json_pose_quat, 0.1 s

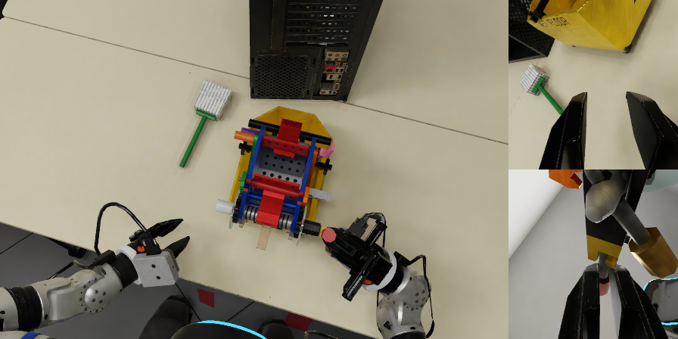R 252 -82 236, 12 79 60, -91 33 -26, 7. L 224 143 77, 78 -48 -41, -62 -48 -62, 30. Camera 81 -28 942, 31 10 -95, 30 -96 0
{"right": {"position": [0.252, -0.082, 0.236], "rotation": [0.763, -0.344, 0.287, 0.466], "gripper": 0.007}, "left": {"position": [0.224, 0.143, 0.077], "rotation": [0.054, -0.669, 0.505, -0.542], "gripper": 0.030}}

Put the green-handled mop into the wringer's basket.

{"right": {"rotation": [0.763, -0.343, 0.287, 0.466], "gripper": 0.000}, "left": {"position": [0.250, 0.163, 0.070], "rotation": [0.052, -0.742, 0.431, -0.512]}}
